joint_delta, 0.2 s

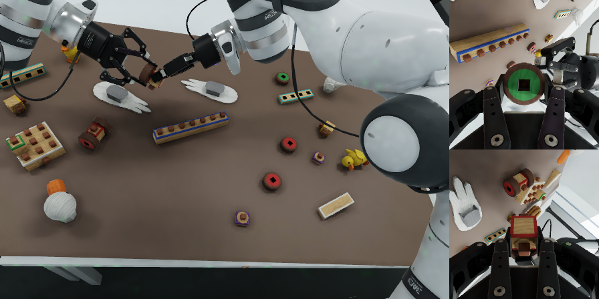R joints 16 34 9 -88 65 109 114, 554 81 162, -32 84 -44, -70 10 70, 32. L joints -13 19 1 -108 -67 103 -8, 558 104 164, -18 -88 -43, 60 -45 66, 52. Camera 8 11 714, 52 -15 -84, -2 -99 16

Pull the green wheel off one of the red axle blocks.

R500500500500500500500468 L500500500500500500500460
